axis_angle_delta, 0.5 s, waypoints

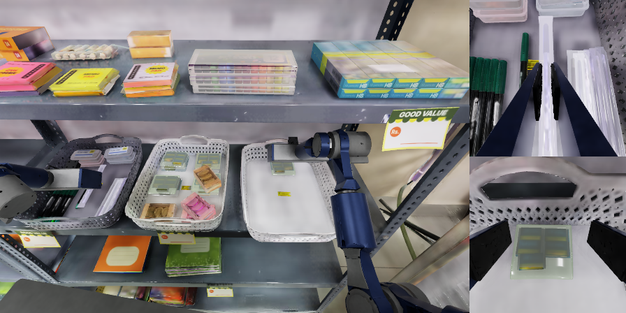R 692 -75 48, 68 10 -73, 15 -99 0, 85. L 486 498 51, 60 13 -79, 20 -98 -1, 8. Base. Head 10 42. Camera 115 11 551, 74 11 -67, 15 -99 0

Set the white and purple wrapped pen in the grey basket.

right position: -0.5 1.0 -2.4; rotation: 0.91 -0.32 0.27 0.2; gripper: 8.6
left position: 0.1 0.1 -2.7; rotation: -0.67 -0.22 -0.71 0.8; gripper: 0.0
base: 0.0 0.0 0.0
